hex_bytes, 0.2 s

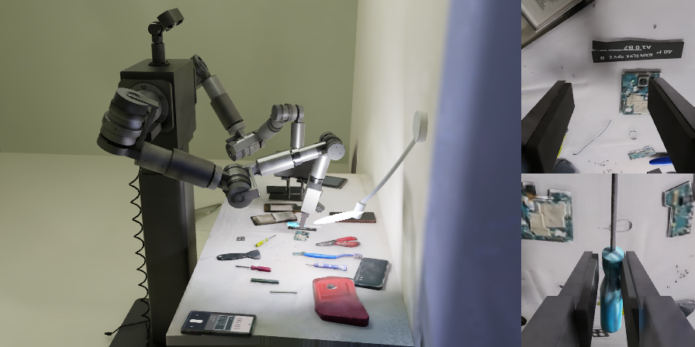R 140 784 1664, -25 97 4, -14 0 -99, 11. L 122 750 1818, -3 99 -14, 97 0 -23, 38. Camera 869, 0 34 94, 100 0 0

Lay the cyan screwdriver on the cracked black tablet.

7BF7808108BB807B04FFF7AF80B8278008008008AD
